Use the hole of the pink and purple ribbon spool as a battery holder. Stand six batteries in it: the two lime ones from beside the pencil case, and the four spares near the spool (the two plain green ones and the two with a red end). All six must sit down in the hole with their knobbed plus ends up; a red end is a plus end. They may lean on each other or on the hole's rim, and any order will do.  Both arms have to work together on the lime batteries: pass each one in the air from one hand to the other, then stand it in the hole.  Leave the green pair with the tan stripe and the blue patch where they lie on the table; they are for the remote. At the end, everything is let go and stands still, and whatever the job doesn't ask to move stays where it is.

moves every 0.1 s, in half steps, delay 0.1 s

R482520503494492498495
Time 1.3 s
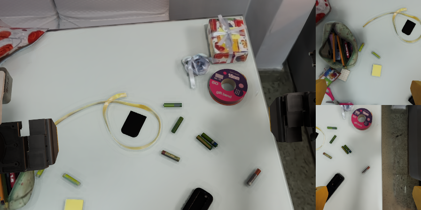C562 R556622306494588547600502509094 L445624296496590544599500510094

R464538508487484494495
R435574516476470489486
R418596523470462483488
R408614527465456477482
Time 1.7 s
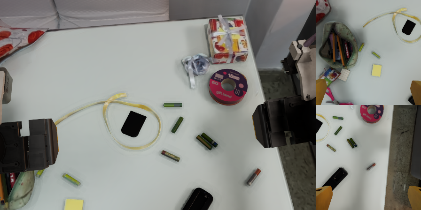C562 R548630306491593537598501521081 L445624296496590544599500510094

R408618527466452473487
R408620529469448472482
R406618528469444470488
R406618528470442468482
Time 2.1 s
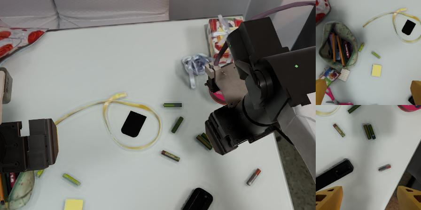C562 R531650310495599513588498547057 L445624296496590544599500510094

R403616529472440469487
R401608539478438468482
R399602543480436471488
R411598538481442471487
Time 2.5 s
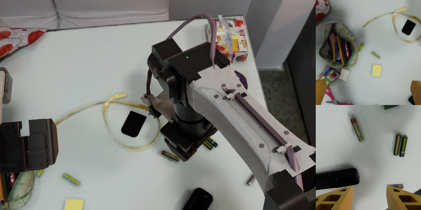C562 R514672312512599493568497573033 L445624296496590544599500510094

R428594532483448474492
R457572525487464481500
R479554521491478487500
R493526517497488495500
